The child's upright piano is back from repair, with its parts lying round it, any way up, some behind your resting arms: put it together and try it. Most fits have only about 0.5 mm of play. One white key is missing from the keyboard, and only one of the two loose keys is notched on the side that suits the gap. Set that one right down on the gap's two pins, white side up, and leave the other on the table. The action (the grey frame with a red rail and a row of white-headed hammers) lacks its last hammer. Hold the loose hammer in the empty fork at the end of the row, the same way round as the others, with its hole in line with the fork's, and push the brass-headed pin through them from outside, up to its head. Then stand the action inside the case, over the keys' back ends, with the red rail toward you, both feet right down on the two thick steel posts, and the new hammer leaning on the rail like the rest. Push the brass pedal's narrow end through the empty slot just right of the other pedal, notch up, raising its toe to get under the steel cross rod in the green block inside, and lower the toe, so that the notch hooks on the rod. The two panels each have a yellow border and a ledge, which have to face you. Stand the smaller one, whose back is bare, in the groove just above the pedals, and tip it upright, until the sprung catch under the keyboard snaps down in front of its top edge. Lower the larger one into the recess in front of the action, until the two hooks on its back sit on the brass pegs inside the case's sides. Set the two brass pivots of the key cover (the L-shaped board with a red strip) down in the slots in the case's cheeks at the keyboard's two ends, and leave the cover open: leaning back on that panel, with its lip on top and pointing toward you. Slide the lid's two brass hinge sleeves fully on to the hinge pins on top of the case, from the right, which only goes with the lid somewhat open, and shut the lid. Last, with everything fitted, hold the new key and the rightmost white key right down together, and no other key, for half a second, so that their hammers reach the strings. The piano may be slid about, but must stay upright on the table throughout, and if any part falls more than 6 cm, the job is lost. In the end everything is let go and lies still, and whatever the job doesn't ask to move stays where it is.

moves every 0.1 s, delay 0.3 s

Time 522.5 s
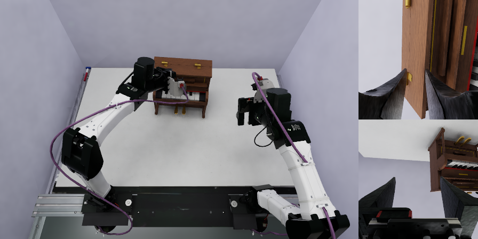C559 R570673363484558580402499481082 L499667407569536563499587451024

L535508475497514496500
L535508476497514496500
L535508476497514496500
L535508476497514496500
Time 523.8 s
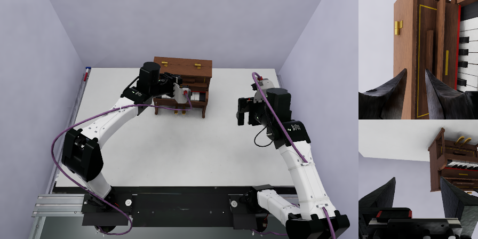C559 R570673363484558580402499481082 L508670400577535553497586449024

L498501502
L498501502
L498501502
L498501501
L498501501
L498501501
L498501501
L499501501
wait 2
L499501501500499500476
L499501501499499500476
L499501500498497499485
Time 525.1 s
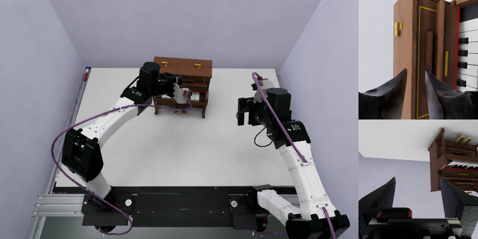C559 R570673363484558580402499481082 L509670400578534553497586449024

L499501500497496498500
L499501500495493495500
L500500499494491493500
L501499499492487490500
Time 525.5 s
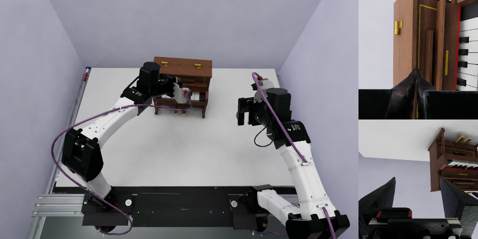C559 R570673363484558580402499481082 L508670401577535554498586448000

L503497497491485488500
R498500501500500500460 L503493497491482486500
R497501501500499500460 L502490498491480484500
R492502505501499500460 L500490499490479484500
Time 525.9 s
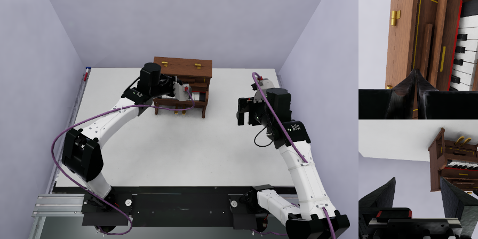C559 R570673363484558580402499481082 L507672401573536559506581442000

R489504508501498500460 L499491499490478483500
R480507515501497501460 L499491500490478483500
R474510521501496501478 L500489500490477483500
R467513528501496501500 L500488500491479483500
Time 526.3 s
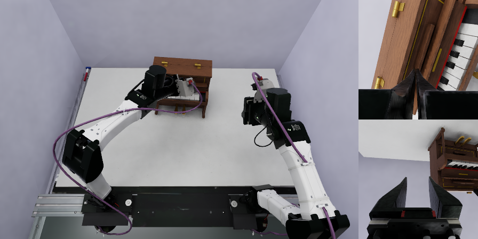C559 R570673363484558580402500480031 L507672401565536567526573437000

R464513531502496501500 L501486501491480484500
R468510529503497501500 L501490501492483487500
R468508529504497502500 L501494501492484488500
R467507530505497502500 L503499501492485490500
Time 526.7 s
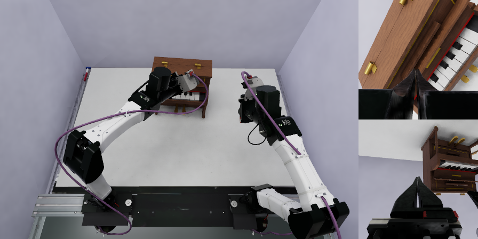C559 R562676368478558579403499474000 L506672400555535576548561437000

R464508531505497502500 L504504501491486490500
R462509532504496502500 L505505502490486491500
R462507533505496502500 L505507502490485491500
R462502534506496503500 L505508502490485491500
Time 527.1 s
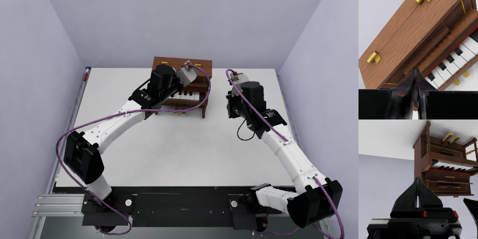C559 R552680376474557578405499468000 L504668400546534582564551442000

R459496535507496503500 L505508500490485490500
R457492537508495504500 L504508500489484490500
R461490533508496504500 L504508501490485491500
R464493531507496503500 L504509501489484490500
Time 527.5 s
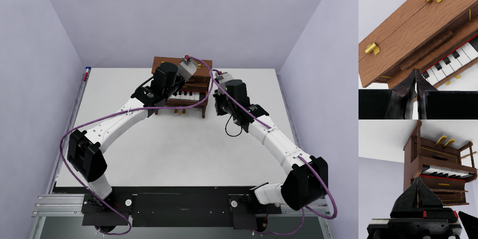C559 R542688383470558575407500463000 L504668400538537585576540448000

R466495528507496503500 L504513500488482490500
R472495525506497503500 L504522499486481489500
R478497521506497502500 L504531499486480488500
R487499517505499502500 L502544498485480488500
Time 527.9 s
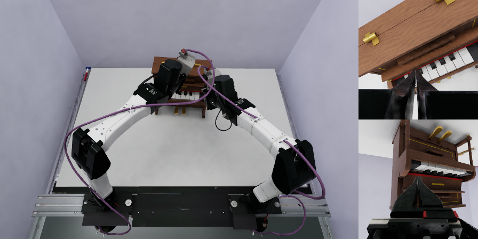C559 R532690391465555576409499458000 L504668400530541587586528458000

R492499516505499502500 L502551499486479488500
R493501515504499502500 L502551500487480489500
R495505514503499501500 L501551501488482491500
R495508511 L501547501490486494500
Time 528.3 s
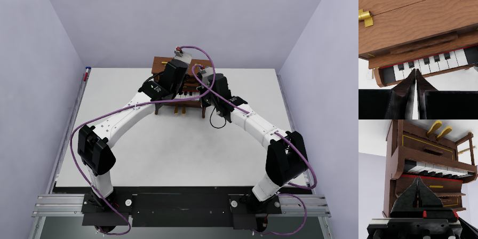C559 R528693396463554576410499457000 L504674399519548586595512472000

R496509510 L501543502492489497500
R497507508 L501537504495493499500
R498507507 L501533506496495501500
R498506505 L501527506498497502500
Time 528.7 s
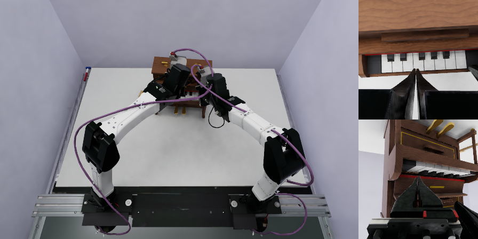C559 R526694398463552577410499457000 L504683399512554583599499486000

R498506503 L502524509499498502500
R499506503 L502522510
R499506502 L502522511
R499507502 L502523510
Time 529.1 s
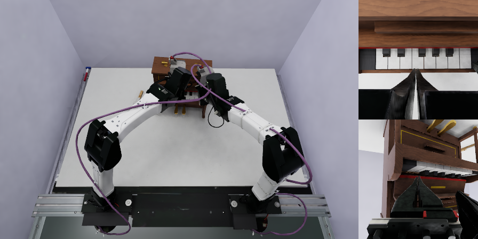C559 R526694400463550578410499457000 L504689399510557582599497490000

R499506502 L502524510
R499505501 L501522509
R500502500 L501520509
L501519509
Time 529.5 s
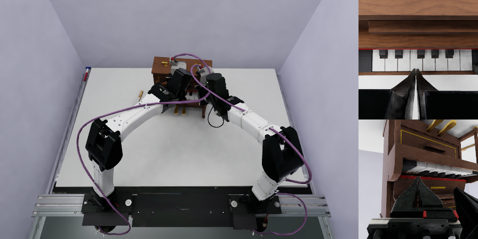C559 R526695400462550578410499457000 L505691400510557582599497490000

L501517508
L500517507
L500516506
L500515506
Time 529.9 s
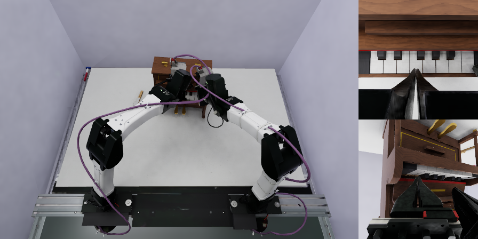C559 R526696400462551577410500456000 L505693401510557582599497490000

L500515505
L500514505
L499510503
L499503502
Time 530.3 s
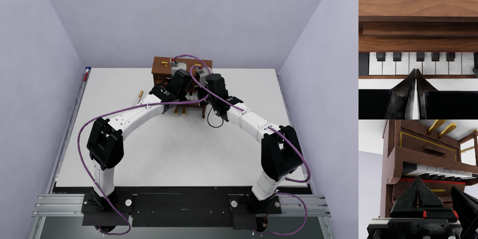C559 R526696400462551577410500456000 L505694401510556582599497490000

L499498501
L499496501
L499497500
L499498500
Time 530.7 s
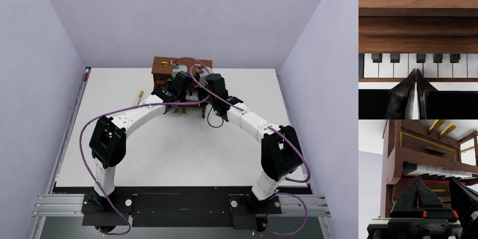C559 R526696400462551577410500456000 L505698402509558581600498491000

L499498499
L500498499
L500498499
L500498499
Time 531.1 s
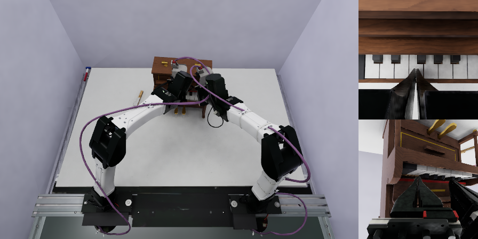C559 R526696400462551577410500456000 L505697402508557581600499491000

L500498499
L500498499
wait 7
R500500500
L500499500
R500502500 L500501500
R500503500 L499503500
R499505500 L501505499
R499506501 L502506499
R497507501 L504505500
R495508500 L503506501
R495506501 L502504502
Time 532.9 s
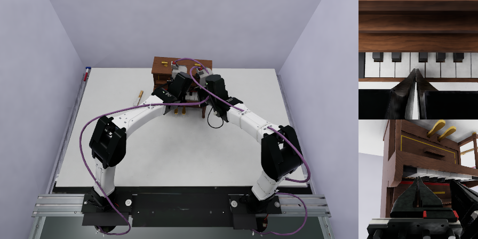C559 R526698400462552577410500456000 L504699402507558581600500491000

R495507501 L502504502
R497510501 L502504502
R497512500 L502506501
R498513500 L501508500
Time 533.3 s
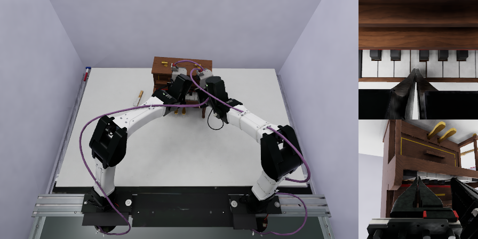C559 R526699400462551577410500456000 L504701402507558581600500491000

R498516499 L501511499
R499517499 L501511498
R499517498 L501512498
R500517498497500499500 L501512497
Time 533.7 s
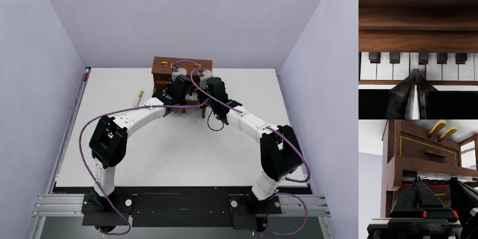C559 R526699400461549578410500456000 L504702402508556582600499492000

R500517498497500498500 L501512497
R500516497496500498500 L500512497
R499516496496500498500 L500512496497500501500
R499516496496500498500 L500512496497500501500
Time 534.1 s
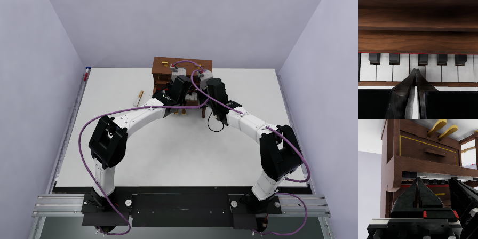C559 R525700401461547579410500456000 L505701403508555583600498492000

R500516497496500498500 L500512496497501501500
R500516497496500498500 L500512496497501502500
R501515497496500498500 L500512496497501502500
R501515497496500498500 L500512497497501502500
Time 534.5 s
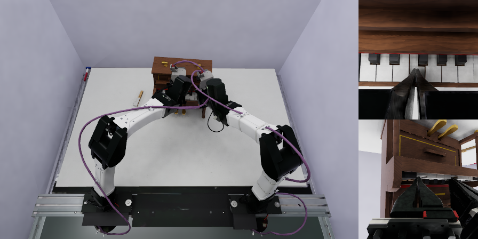C559 R525700401460546579410500455000 L505701403508555583600498492000

R502514497496500498500 L500512496497501502500
R503513496495501498500 L500512496496501502500
R503512496496501498500 L500512496496501502500
R504512496496501497500 L500512496496501502500
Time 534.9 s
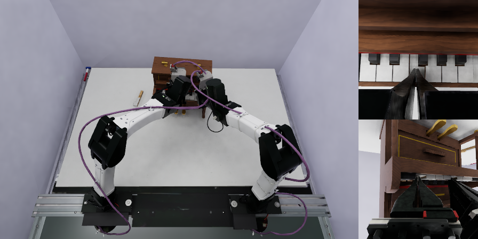C559 R525700401460546579411499455000 L505701403508554584600498492000

R504512496496501497500 L500512496496501502500
R504512496496501497500 L500512496496501502500
R504512496496501497500 L500512496496501502500
R504511496496501497500 L500511496496501502500
R504511496496501497500 L500511496497500502500
R504511496496501497500 L499511497497500502500
R504512496496501497500 L499511497497500502500
R504512496496501497500 L499511497497500502500
R504511496496501497500 L499509497497500502500
R504510496496501497500 L499508497497500502500
R505505497496501497500 L499504497497500502500
R506501497496502497500 L499500497497500502500
R507495497496502497500 L499493496497500502500
R506487498496502498500 L500487496497500502500
R506481493497501498500 L499481493
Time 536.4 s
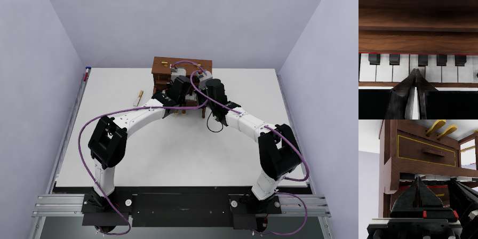C559 R524700401460546579411499455000 L505701403508554584600498492000

R505477488497501498500 L498476491
R507473478 L495471482
R511468470 L492466475503500497500
R509467474 L492466476504500496500
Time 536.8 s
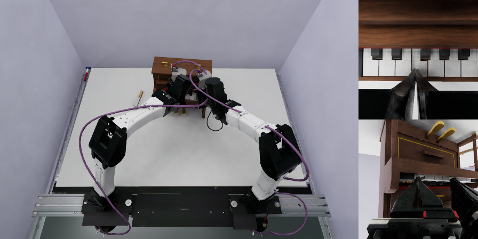C559 R525700400460550577411499455000 L503702401507559580600501491000

R506462477506501503500 L491462478506499495500
R502454485509501506500 L496453487510499491500
R500452487511501507500 L498448490512498490500
R498450490512500508500 L500445492513498489500
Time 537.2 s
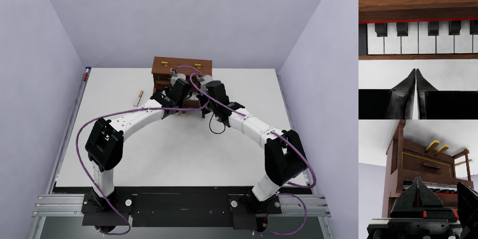C559 R529702391464559572410500455000 L500704393504565575599506489000

R497451496512500508500 L502447497513498489500
R497454498511500507500 L502451499513497490500
R496456499511500507500 L501454500513497490500
R496457498511500507500 L501455500513497490500
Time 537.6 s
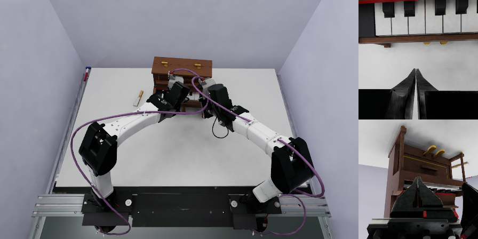C559 R531701385465560572410501456000 L498702387504567574599507488000

R496455497512500508500 L500454500513497490500
R496455498512501508500 L501452502513497490500
R495455500512501508500 L502452504514497490500
R495456502512501508500 L502454504513496490500
